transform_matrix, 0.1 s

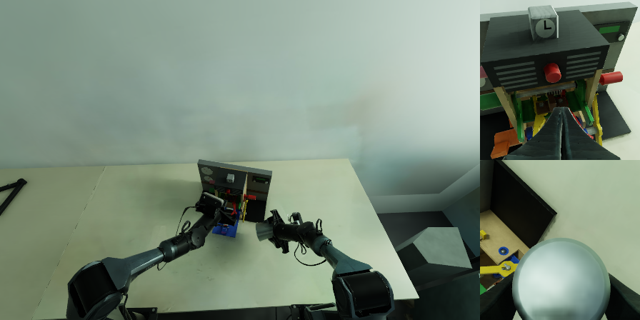R 297 -183 93, 42 44 -80, -80 -25 -55, 67. L 364 0 198, 80 -42 -43, -47 -88 -1, 0. Camera -54 -41 936, 66 -3 -75, -3 -100 1
right matrix: 0.437 -0.798 0.415 0.297 -0.865 -0.246 0.438 -0.183 -0.248 -0.551 -0.797 0.093; gripper: 0.067
left matrix: 0.377 -0.473 0.796 0.364 -0.217 -0.881 -0.420 0.000 0.900 -0.015 -0.435 0.198; gripper: 0.000

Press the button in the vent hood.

right matrix: 0.356 -0.862 0.362 0.289 -0.862 -0.152 0.484 -0.173 -0.362 -0.484 -0.797 0.091; gripper: 0.026
left matrix: 0.370 -0.478 0.796 0.358 -0.204 -0.878 -0.433 -0.002 0.906 -0.003 -0.423 0.205
